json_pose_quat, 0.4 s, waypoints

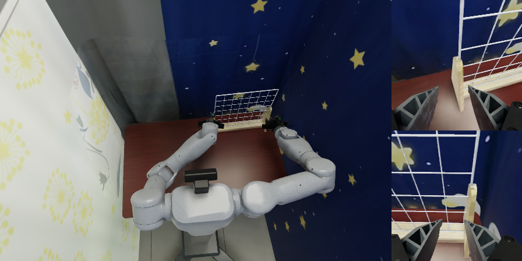R 538 -459 188, 86 5 -51, 5 -100 -1, 29. L 530 -111 212, 71 -15 -69, -20 -98 0, 38. Camera -194 33 1385, 50 -3 -87, -8 -100 -1
{"right": {"position": [0.538, -0.459, 0.188], "rotation": [0.019, -0.868, -0.021, -0.496], "gripper": 0.029}, "left": {"position": [0.530, -0.111, 0.212], "rotation": [0.040, 0.913, -0.092, 0.395], "gripper": 0.038}}

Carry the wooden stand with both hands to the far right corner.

{"right": {"position": [0.536, -0.455, 0.192], "rotation": [0.017, -0.866, -0.024, -0.499], "gripper": 0.030}, "left": {"position": [0.529, -0.107, 0.215], "rotation": [0.045, 0.912, -0.104, 0.394]}}
